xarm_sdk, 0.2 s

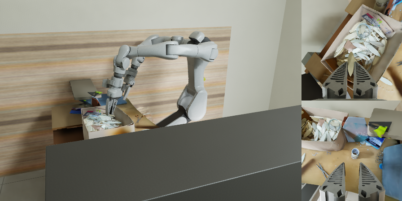R 496 -245 139, 44 11 -89, 26 -97 1, 59. L 674 136 179, 27 -1 -96, -76 -61 -21, 24. Camera 955 1686 830, -32 -88 -34, -94 34 0
right.set_servo_cartesian([496.5, -245.1, 139.0, 179.6, -27.0, 15.1])
right.set_gripper_position(415)
left.set_servo_cartesian([674.4, 136.1, 179.1, -167.9, -9.6, -53.3])
left.set_gripper_position(171)

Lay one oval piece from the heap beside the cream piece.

right.set_servo_cartesian([496.5, -245.1, 139.0, 179.7, -27.0, 15.0])
right.set_gripper_position(422)
left.set_servo_cartesian([676.4, 135.2, 179.8, -167.9, -9.9, -53.3])
left.set_gripper_position(143)
